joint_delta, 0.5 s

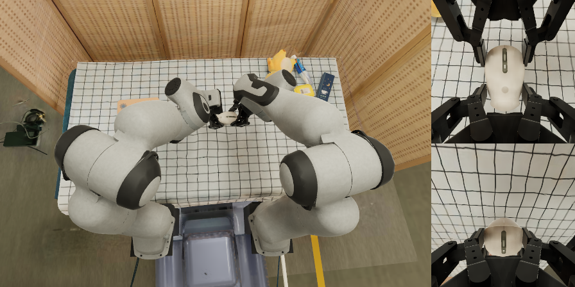R joints 28 -4 -18 -149 47 139 13, 414 -99 153, -3 50 -87, -100 -7 -1, 54. L joints -11 2 -21 -145 -58 153 61, 409 -42 148, 3 -49 -87, -100 -7 0, 51. Camera -47 2 1170, 32 -2 -95, -2 -100 1

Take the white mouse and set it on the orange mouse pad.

R502501503501496498512531 L497497499501496498497460
